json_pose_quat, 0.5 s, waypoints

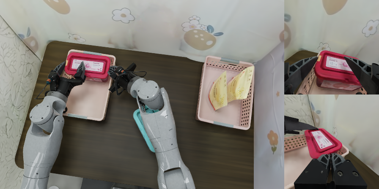R 515 147 89, 45 78 -43, 87 -49 1, 0. L 501 296 121, 96 -1 -28, 7 -96 26, 79. Camera 202 -51 954, 26 5 -96, 19 -98 0
{"right": {"position": [0.515, 0.147, 0.089], "rotation": [0.266, -0.730, -0.427, -0.462], "gripper": 0.000}, "left": {"position": [0.501, 0.296, 0.121], "rotation": [0.084, 0.794, 0.105, 0.592], "gripper": 0.079}}

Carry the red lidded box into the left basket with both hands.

{"right": {"position": [0.508, 0.158, 0.090], "rotation": [0.276, -0.725, -0.431, -0.461]}, "left": {"position": [0.500, 0.286, 0.117], "rotation": [0.095, 0.796, 0.098, 0.590], "gripper": 0.078}}
